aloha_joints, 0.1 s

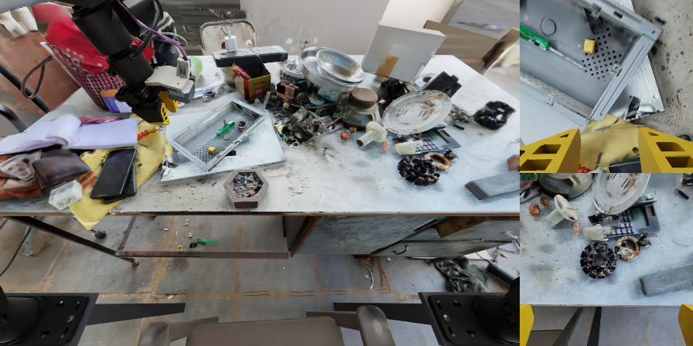R joints -13 77 99 -82 -7 -12, 280 -478 312, 51 1 -86, 1 -100 0, 93. L joints -27 124 127 -86 9 70, 376 206 173, 4 -19 -98, -99 13 -7, 35. Camera 23 -3 440, 58 0 -82, 0 -100 0
[-0.479, 2.157, 2.211, -1.495, 0.154, 1.216, 0.37, -0.232, 1.347, 1.722, -1.432, -0.122, -0.215, 1.00]

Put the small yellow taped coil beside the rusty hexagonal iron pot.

[-0.499, 2.252, 2.294, -1.546, 0.178, 1.240, 0.37, -0.232, 1.347, 1.722, -1.432, -0.122, -0.215, 1.00]
